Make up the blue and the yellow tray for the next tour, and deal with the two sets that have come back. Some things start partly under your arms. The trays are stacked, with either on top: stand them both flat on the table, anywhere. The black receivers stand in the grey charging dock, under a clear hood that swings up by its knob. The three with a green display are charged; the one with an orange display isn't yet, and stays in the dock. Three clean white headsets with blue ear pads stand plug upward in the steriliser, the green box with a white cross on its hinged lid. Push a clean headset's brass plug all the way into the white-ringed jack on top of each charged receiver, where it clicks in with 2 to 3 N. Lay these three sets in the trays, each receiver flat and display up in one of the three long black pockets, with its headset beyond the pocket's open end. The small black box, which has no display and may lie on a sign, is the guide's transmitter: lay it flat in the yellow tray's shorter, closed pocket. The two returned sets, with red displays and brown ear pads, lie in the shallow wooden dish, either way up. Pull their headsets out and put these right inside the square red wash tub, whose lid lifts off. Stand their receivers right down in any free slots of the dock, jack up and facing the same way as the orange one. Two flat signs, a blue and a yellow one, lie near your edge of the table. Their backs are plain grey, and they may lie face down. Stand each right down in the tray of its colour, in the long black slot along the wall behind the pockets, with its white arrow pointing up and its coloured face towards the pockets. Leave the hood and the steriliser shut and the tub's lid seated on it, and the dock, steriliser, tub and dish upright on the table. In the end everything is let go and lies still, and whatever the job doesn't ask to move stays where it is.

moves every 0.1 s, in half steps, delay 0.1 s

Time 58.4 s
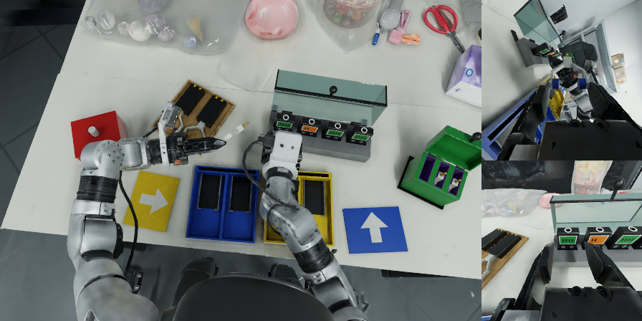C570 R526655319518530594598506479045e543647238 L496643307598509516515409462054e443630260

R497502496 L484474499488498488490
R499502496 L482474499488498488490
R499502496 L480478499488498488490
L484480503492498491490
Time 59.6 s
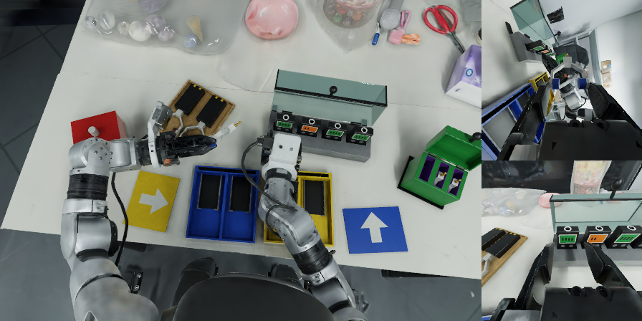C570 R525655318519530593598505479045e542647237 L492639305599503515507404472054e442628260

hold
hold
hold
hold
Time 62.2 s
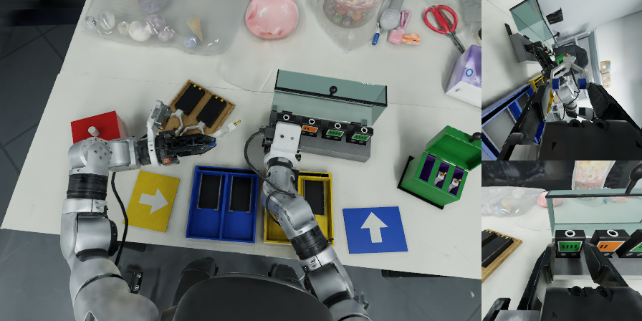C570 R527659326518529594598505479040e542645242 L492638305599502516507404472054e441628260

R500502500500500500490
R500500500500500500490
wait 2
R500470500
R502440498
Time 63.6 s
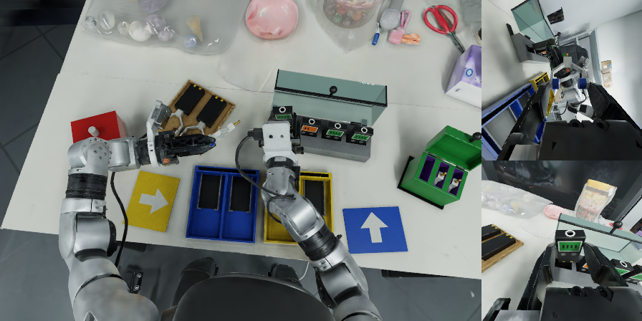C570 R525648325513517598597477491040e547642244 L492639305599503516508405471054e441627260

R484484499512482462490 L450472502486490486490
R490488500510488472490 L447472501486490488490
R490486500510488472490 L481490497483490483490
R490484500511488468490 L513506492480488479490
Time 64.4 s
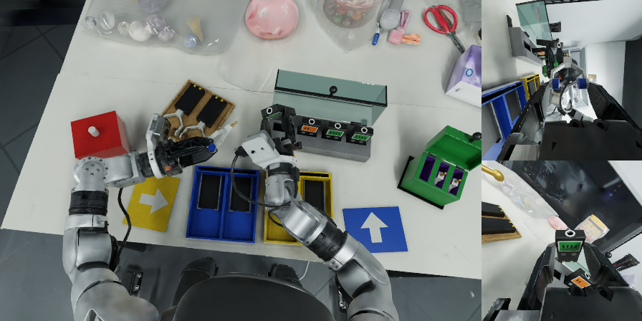C570 R521645324498501600579439503040e554639246 L493639304596493527495401489054e441633255

R492484501513488466490 L523498515
R494484501514486459490 L514498512
R490484500514486459490 L507502505e517508505
R490484500516486459490 L504504497e514512502
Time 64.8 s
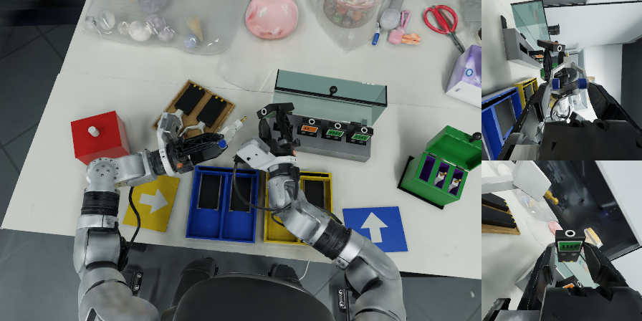C570 R519644324488496599564424505040e557636248 L497639306595491529494401489054e444636255

R492482499515486457490 L500504498
R494482499515486457490
R492482499514486459490 L502504498
R492482501514486459490 L504502497
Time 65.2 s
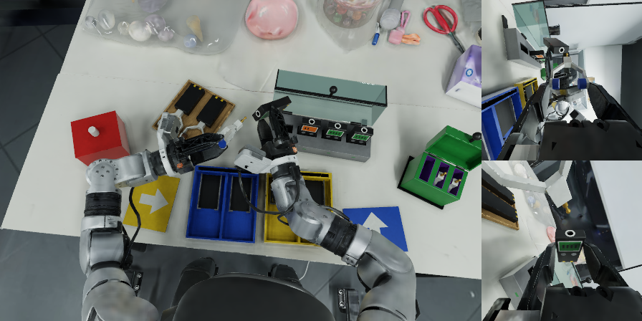C570 R517642323476493597542409504040e560631250 L497639306595491529494401489054e445637255

R492482501516486459490
R494482503516486459490e513476508
R494482503516486459490
R494478503518486459490
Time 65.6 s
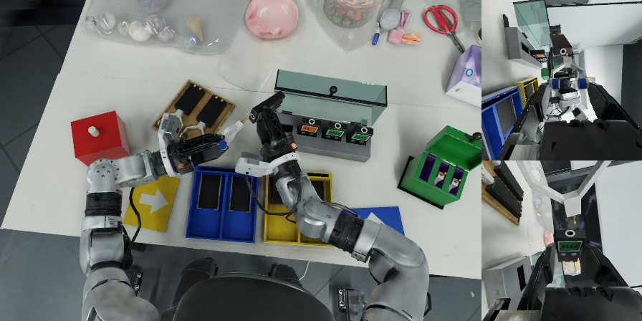C570 R515640323463495593518402501040e563626252 L497639306595492529494401490054e445637255

R494476503518486459490
R499482504512492474490
R505488505508498489490 Le509504503
R508488509506504499490 Le509504503
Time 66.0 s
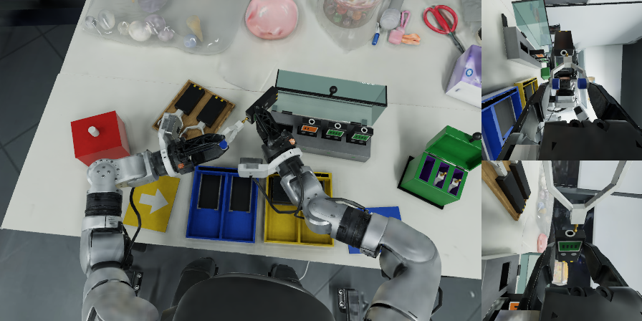C570 R513639322454497589497400495040e564622253 L498639306595491529494401490054e446637255

R510484511506504501490
R512484510504506501490 L496504503
R512484510504504501490
R512484510504504501490
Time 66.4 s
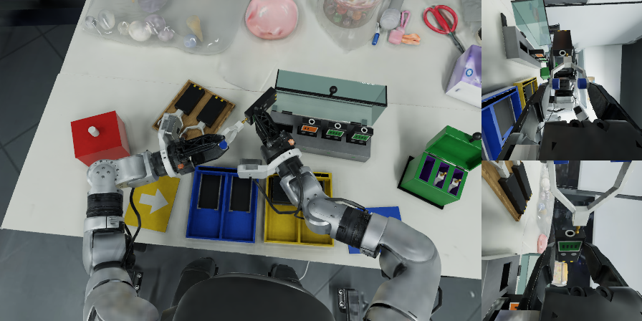C570 R513639322453497588496400495040e564622253 L497639306595491529494401490054e446638255

R507488507
R505492505
R502496502
hold
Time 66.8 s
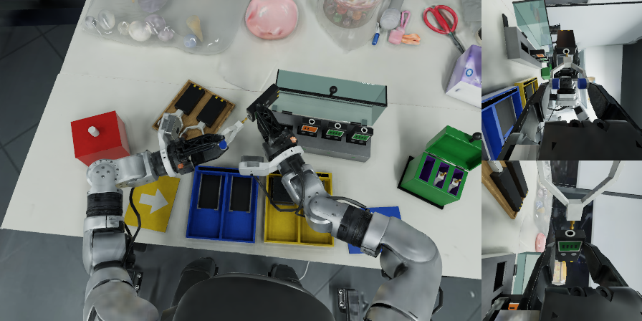C570 R513637323454496589497400494040e565622253 L497639306595491529494401490054e446638255

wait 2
L500500502500502500490
L501502504502504500490
L503504506
L505508505
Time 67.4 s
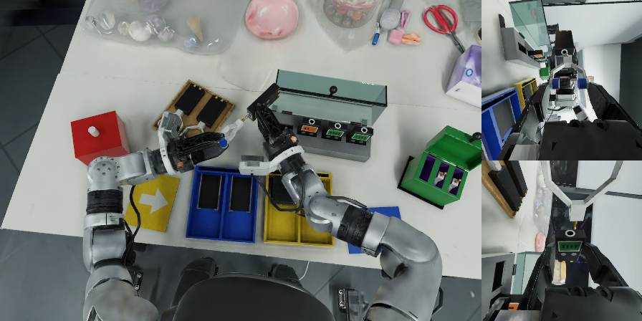C570 R514637323455496589497400493040e565622253 L498639307596490528493401489054e447637256

L507504507
L510502511
L514500512
L514500514
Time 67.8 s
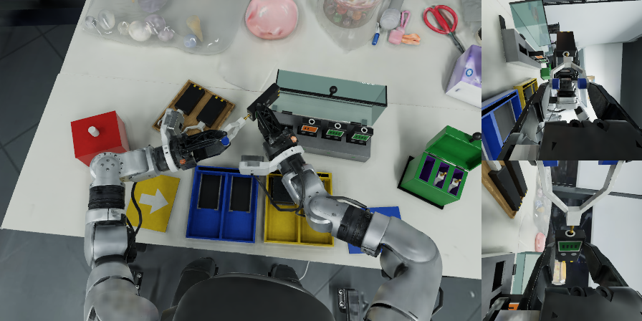C570 R514637323455496589497400493040e565622253 L499639308596491527494401489054e447636258

L512500512
L510500511
L512500512
L512500512
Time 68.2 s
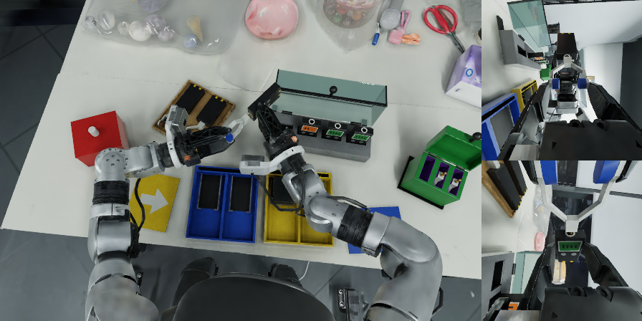C570 R514637323455495589497400493040e565622253 L501639309596491527493401489054e449635260

R496502499 L508502509
R493502497 L501502506
R491500497 L501500504
R491500497 L501500504
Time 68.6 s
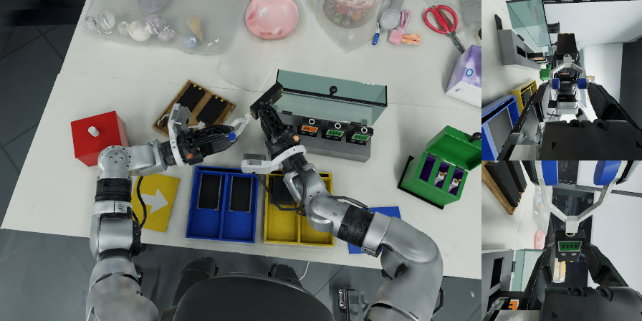C570 R515637324456496590496400493040e565622253 L502639310596491526493401490054e449635261

R493500497 L501500504
R495500497 L501500504
hold
hold
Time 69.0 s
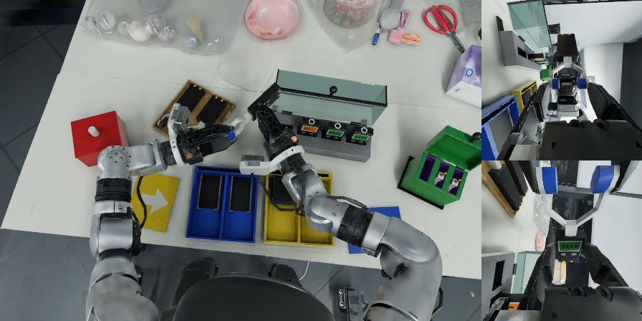C570 R514637323455496589497400494040e565622253 L502639310596491527494401489054e449635261

hold
hold
L500500502500500500515
L500500502498500500515
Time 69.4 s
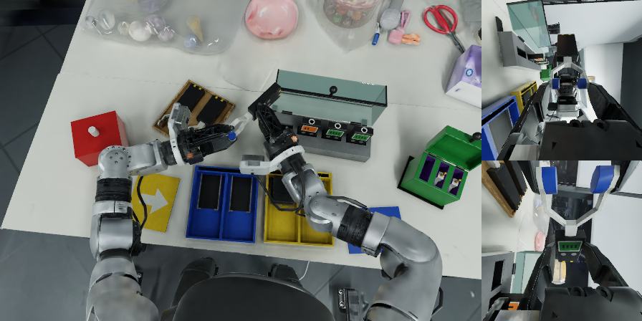C570 R514637323455495589497400493040e565622253 L502639311596491527494401489055e450635261

L502500498498502500510
R509502507 L499500496
R509502505 L500496498
R507502505
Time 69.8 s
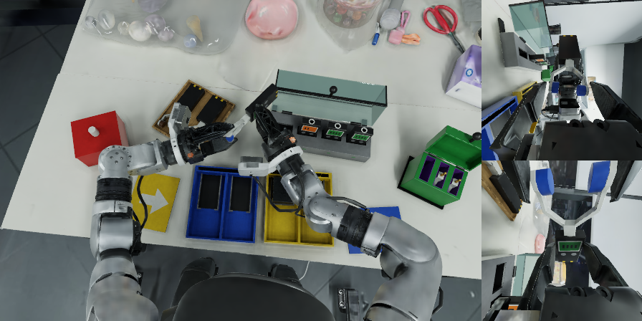C570 R513637323454495588498400493040e565622253 L502639311596492527494401489067e449635261

L479498493
L458498489
R510508486492492489490 L460492488504498512500
R522518472484482478490 L474492492508498525500
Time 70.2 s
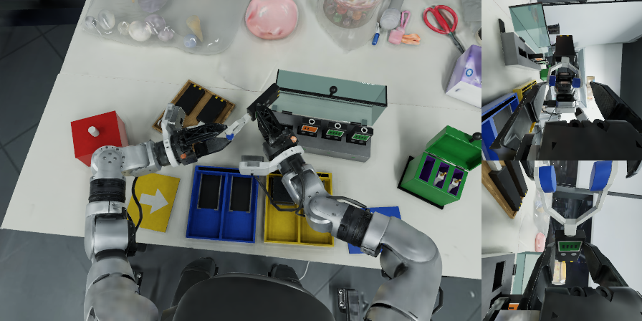C570 R514637323454497589496400494040e565621253 L498639310596492527495401489067e447634260

R524524460481474471490 L488498498513498532500
R510528452479468471490 L488516502515496540500
R515530453477470469490 L483534507513492544500
R517530453477472469490 L477536510515490544500
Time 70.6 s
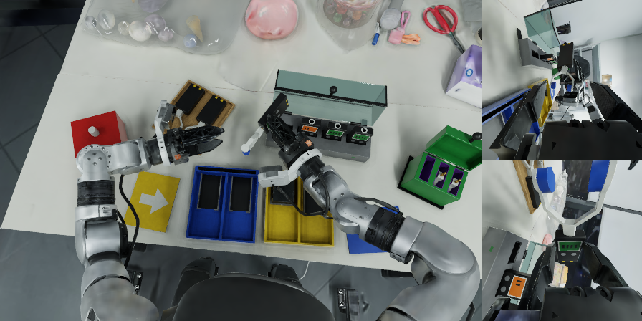C570 R520640318444514582479402503040e573613249 L495640309595510528515403483067e445633259

R517532453476474467490 L472534515515486544500
R519532454476476465490 L466536518516484546500
R523532456478478465490 L459532523516482546500
R525534455478480463490 L454530526515480544500
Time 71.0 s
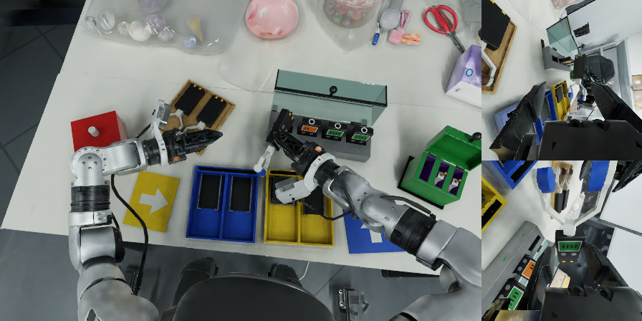C570 R524644311439536570459410511040e577605246 L491646311588531536540412476067e442633257

R527534455478482463490 L445528525513478544500
R527532457479484461490 L441524526513476544500
R530532459479486461490 L435516527513474542500
R532532458479486459490 L432514527513472542500
